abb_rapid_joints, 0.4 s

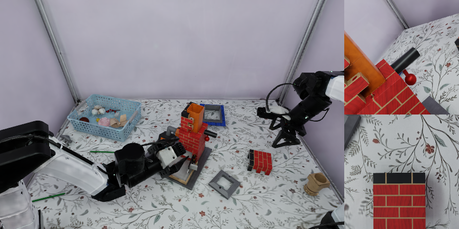R joints 0 96 82 -72 -23 -74, 314 -332 169, 8 40 -91, 97 -26 -2, 89. L joints -62 101 36 59 -11 31, 245 1 173, 62 -78 -9, -69 -48 -54, 61. Camera -184 17 678, 77 1 -64, 1 -100 -1
T_ROB_R: MoveAbsJ [-0.2,95.6,81.8,-71.8,-23.3,-74.0], vmax, fine, tool0;
T_ROB_R: g_MoveTo 88.8;
T_ROB_L: MoveAbsJ [-62.3,101.4,36.4,59.0,-10.7,31.3], vmax, fine, tool0;
T_ROB_L: g_MoveTo 61.4;

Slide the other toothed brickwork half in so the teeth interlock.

T_ROB_R: MoveAbsJ [12.6,101.5,90.7,-78.0,-1.4,-61.0], vmax, fine, tool0;
T_ROB_R: g_MoveTo 92.8;
T_ROB_L: MoveAbsJ [-62.7,101.9,35.8,61.5,-11.6,30.5], vmax, fine, tool0;
T_ROB_L: g_MoveTo 62.3;
